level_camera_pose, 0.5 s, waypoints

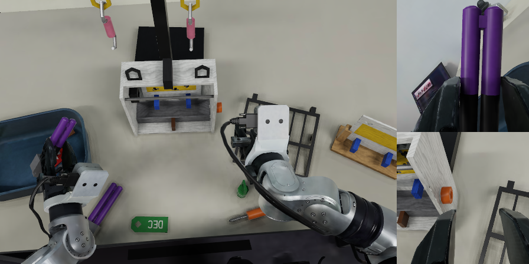R 86 555 271, -15 47 87, 99 12 11, 29. L -242 565 230, -26 0 96, 61 78 17, 26. Camera 709, 0 91 41, 100 0 0
R521639318485547587599512511029 L440641307474500596561578517026

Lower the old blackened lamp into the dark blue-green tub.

R567653307520563575595505470028 L423644315445530578579549537012
